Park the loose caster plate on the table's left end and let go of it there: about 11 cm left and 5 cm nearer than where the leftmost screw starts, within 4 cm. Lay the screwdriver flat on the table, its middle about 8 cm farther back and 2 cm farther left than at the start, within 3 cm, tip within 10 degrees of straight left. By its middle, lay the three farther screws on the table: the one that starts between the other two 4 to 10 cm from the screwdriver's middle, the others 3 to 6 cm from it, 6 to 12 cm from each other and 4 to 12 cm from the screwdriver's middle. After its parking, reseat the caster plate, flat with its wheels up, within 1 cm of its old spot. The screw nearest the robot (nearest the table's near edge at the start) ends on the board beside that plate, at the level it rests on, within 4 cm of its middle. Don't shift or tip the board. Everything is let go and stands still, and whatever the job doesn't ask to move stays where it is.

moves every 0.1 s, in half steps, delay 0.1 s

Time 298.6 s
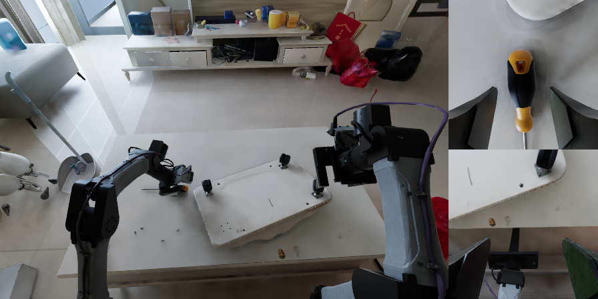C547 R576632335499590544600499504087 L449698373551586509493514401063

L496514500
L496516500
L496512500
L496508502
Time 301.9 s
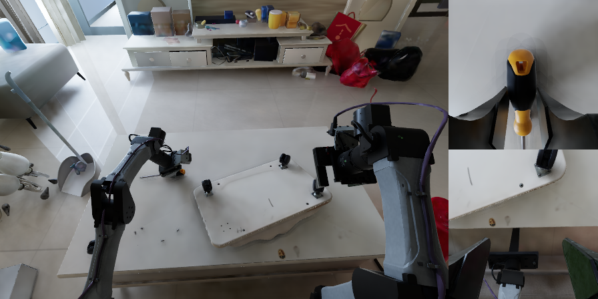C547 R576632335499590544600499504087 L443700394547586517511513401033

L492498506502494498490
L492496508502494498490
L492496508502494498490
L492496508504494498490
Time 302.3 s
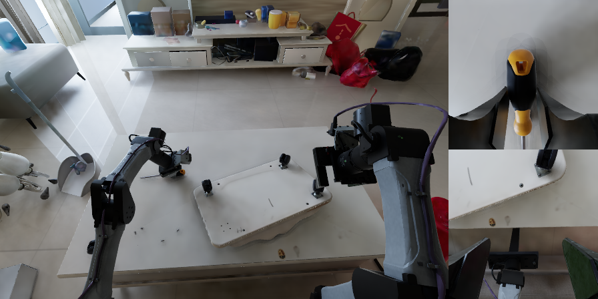C547 R576632335499590544600499504087 L443700394547587517511513401033

L492496508502494498490
L492496506
L492496504
L494496504
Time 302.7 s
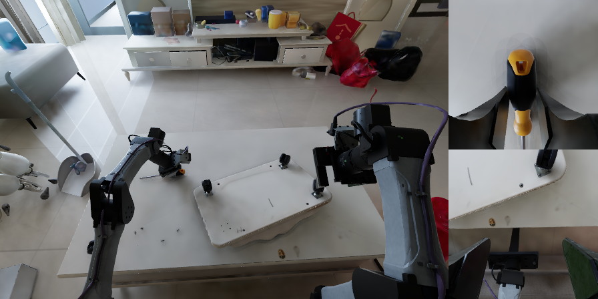C547 R576632335499590544600499504087 L442700395548586518513514402033

hold
hold
hold
hold
hold
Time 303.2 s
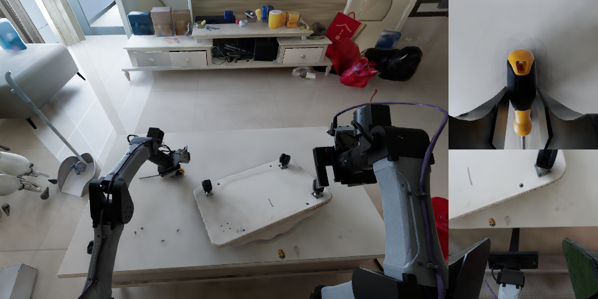C547 R576632335499590544600499504087 L441700395548586519514514402033

L502498498
L502496498
L502496498
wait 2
L502498500502502502519
L500498500502502502519
L500486500500502502515
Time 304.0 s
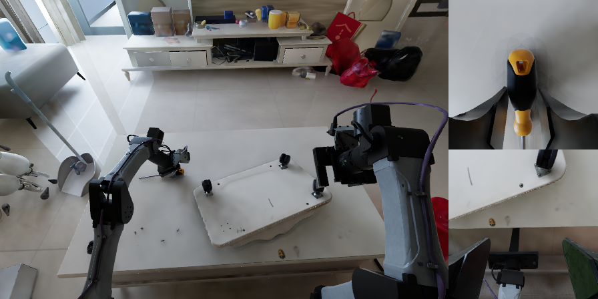C547 R576632335499590544600499504087 L441700395547586519514514402042

L502472500
L502450504506502498500
L502444500508502498500
L502426494510500497500
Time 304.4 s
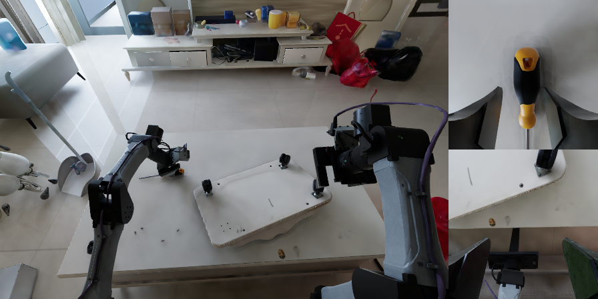C547 R576632335499590544600499504087 L441697396547586521514516402050

L502396492516500497500
L513380457512490499500
L523380423506480502500
L533426384492466508500
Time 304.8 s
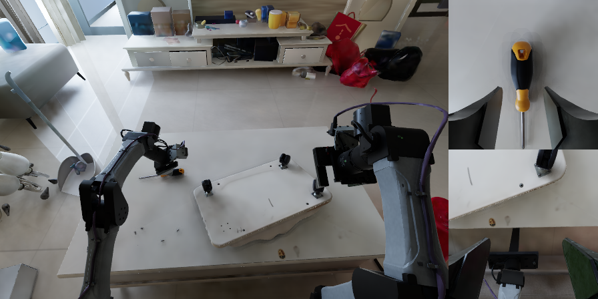C547 R576632335499590544600499504087 L440688390546586522517516403050

L548466373485458513500
L550506363477448515500
L542524362473442518500
L534524364477436521500
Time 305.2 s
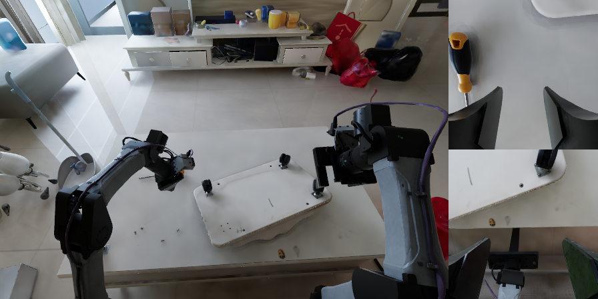C547 R576632335499590544600499504087 L447684365536592517531505405050

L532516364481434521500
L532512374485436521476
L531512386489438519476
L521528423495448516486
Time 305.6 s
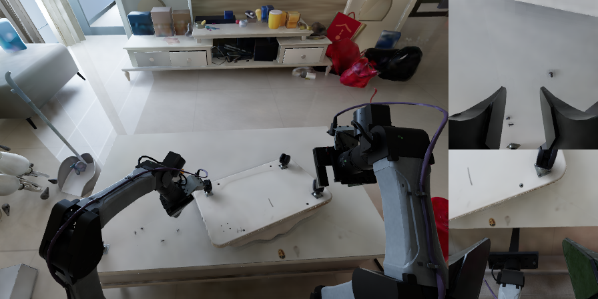C547 R576632335499590544600499504087 L454689340520598509554497416034

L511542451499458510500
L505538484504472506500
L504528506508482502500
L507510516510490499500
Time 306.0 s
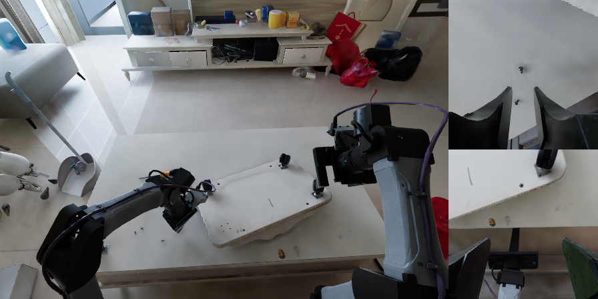C547 R576632335499590544600499504087 L455696329511599506568497427026

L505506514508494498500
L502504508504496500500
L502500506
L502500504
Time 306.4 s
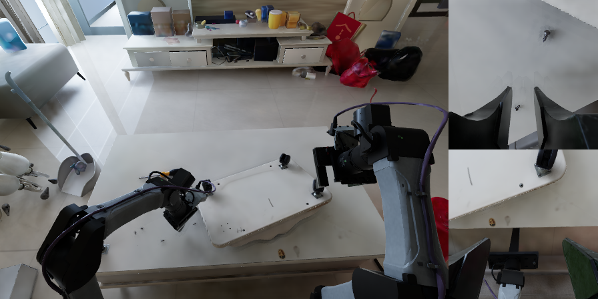C547 R576632335499590544600499504087 L456697330512599509570498428026

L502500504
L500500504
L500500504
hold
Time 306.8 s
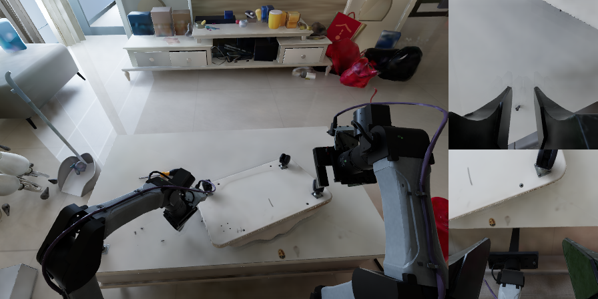C547 R576632335499590544600499504087 L456697331512599510570499429026

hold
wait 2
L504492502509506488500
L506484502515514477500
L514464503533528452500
